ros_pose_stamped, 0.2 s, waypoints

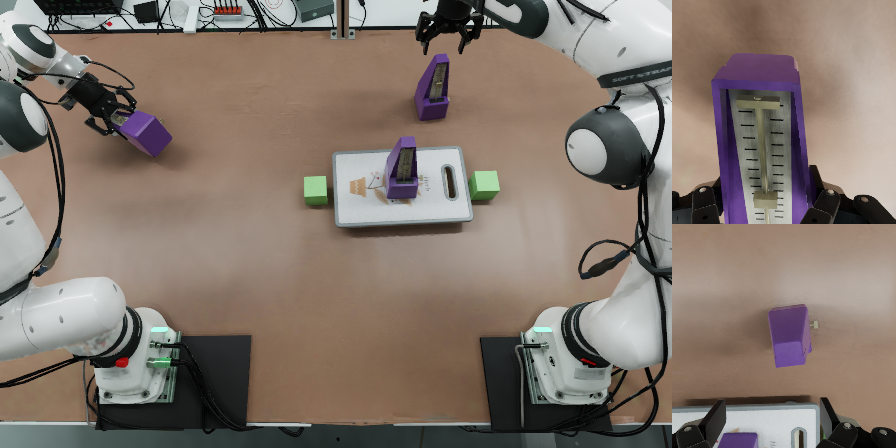R 655 -234 261, -10 0 -99, 2 -100 0, 84. L 564 611 79, -34 -56 -76, 86 -51 -1, 67. Camera -85 17 1041, 35 2 -94, 0 -100 -2
right_pose: {position: {x: 0.6551, y: -0.2340, z: 0.2607}, orientation: {x: -0.999, y: -0.010, z: 0.052, w: 0.002}}
right_gripper: {position: 0.0842}
left_pose: {position: {x: 0.5640, y: 0.6107, z: 0.0790}, orientation: {x: 0.814, y: 0.464, z: -0.305, w: 0.170}}
left_gripper: {position: 0.0671}

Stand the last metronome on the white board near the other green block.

right_pose: {position: {x: 0.6772, y: -0.2444, z: 0.2609}, orientation: {x: -0.999, y: -0.035, z: 0.022, w: -0.022}}
right_gripper: {position: 0.0839}
left_pose: {position: {x: 0.5641, y: 0.6105, z: 0.0760}, orientation: {x: 0.814, y: 0.464, z: -0.306, w: 0.172}}
left_gripper: {position: 0.0266}
